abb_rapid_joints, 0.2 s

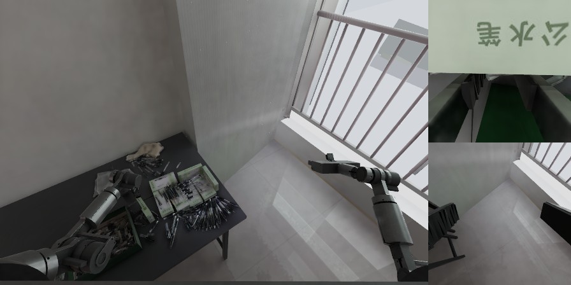R joints 107 -69 -69 -78 14 54 -10, 702 -503 236, 73 2 -68, 1 -100 -2, 96. L joints 57 87 -96 -44 11 77 35, 572 460 42, 4 3 -100, -74 -67 -5, 33. Torso joints 340. Base. Camera 58 -1 1055, 70 3 -72, 1 -100 -3
T_ROB_R: MoveAbsJ [106.5,-69.5,-69.3,-77.7,14.2,53.7,-10.3], vmax, fine, tool0;
T_ROB_R: g_MoveTo 96.0;
T_ROB_L: MoveAbsJ [57.2,87.1,-96.2,-44.0,10.7,76.7,35.2], vmax, fine, tool0;
T_ROB_L: g_MoveTo 32.7;
Set_torso [340.0];
Set_base [0.0,0.0,0.0];

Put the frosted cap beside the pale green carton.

T_ROB_L: MoveAbsJ [57.0,86.9,-96.2,-42.6,10.7,75.6,35.1], vmax, fine, tool0;
T_ROB_L: g_MoveTo 30.2;
